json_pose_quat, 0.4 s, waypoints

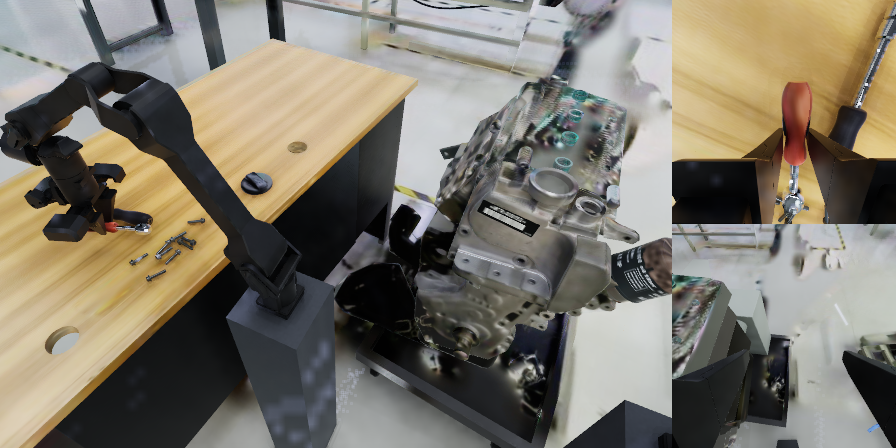R 354 -315 276, 75 -1 -66, -3 -100 -1, 86. L -22 700 37, 1 0 -100, 93 36 1, 17. Camera -325 40 618, 62 31 -72, 43 -90 -1
{"right": {"position": [0.354, -0.315, 0.276], "rotation": [0.001, -0.911, 0.014, -0.413], "gripper": 0.086}, "left": {"position": [-0.022, 0.700, 0.037], "rotation": [0.004, 0.568, 0.823, 0.001], "gripper": 0.017}}

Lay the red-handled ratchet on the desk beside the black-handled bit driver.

{"right": {"rotation": [0.001, -0.910, 0.014, -0.413]}, "left": {"position": [-0.022, 0.700, 0.027], "rotation": [0.002, 0.568, 0.823, 0.001], "gripper": 0.000}}
